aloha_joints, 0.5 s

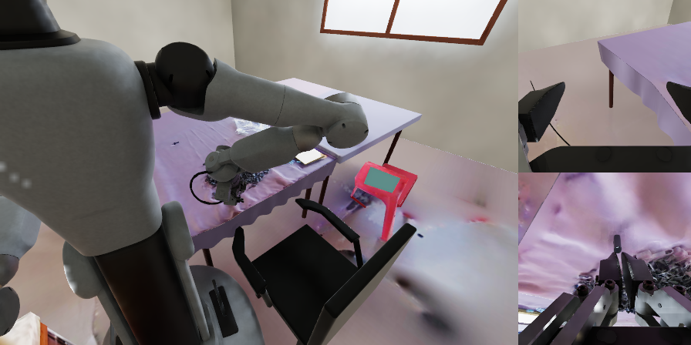R joints -116 28 18 133 -98 -11 -64, 185 -364 31, 42 -30 -86, 59 81 1, 7. L joints 77 -80 -31 -116 -6 23 6, 537 216 194, 96 -14 -25, -15 -99 -1, 98. Camera -465 -146 670, 71 -34 -61, -44 -90 0
[1.336, -1.404, -0.541, -2.023, -0.100, 0.396, 0.113, 1.00, -2.031, 0.492, 0.317, 2.324, -1.709, -0.192, -1.120, 0.07]

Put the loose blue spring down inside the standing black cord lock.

[1.336, -1.404, -0.541, -2.023, -0.100, 0.396, 0.113, 1.00, -2.318, 0.379, 0.700, 2.498, -1.552, -0.192, -1.176, 0.51]
